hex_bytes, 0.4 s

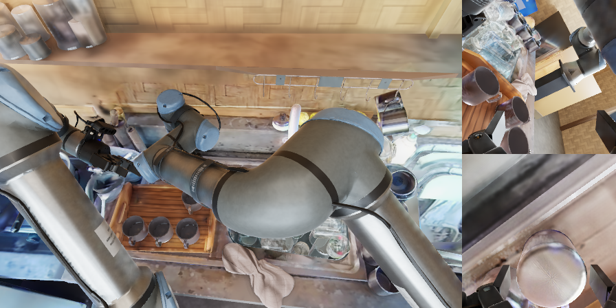R -189 820 543, 0 100 0, 75 0 -66, 79. L -311 670 412, 88 20 -43, -7 -85 -53, 88. Camera 870, -4 82 58, 100 5 0

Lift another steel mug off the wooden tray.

7F88008758008008001888017E680584A81D8DD012
